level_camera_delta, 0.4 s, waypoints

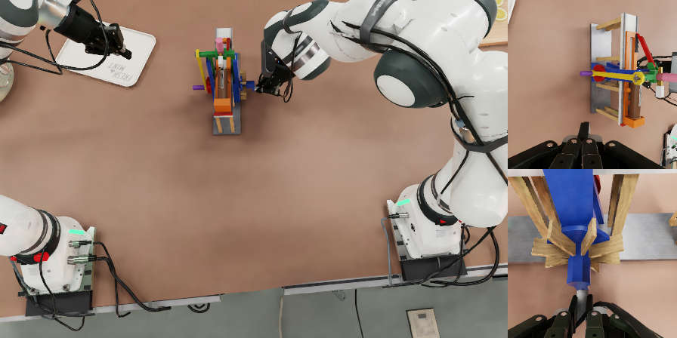R 11 1055 653, -57 82 -1, -2 0 100, 13. L -336 801 599, 57 82 1, 82 -57 1, 0. Camera 1088, -1 94 33, 100 1 0

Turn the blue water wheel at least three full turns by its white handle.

R500499492500500500487 L501500500500500500500
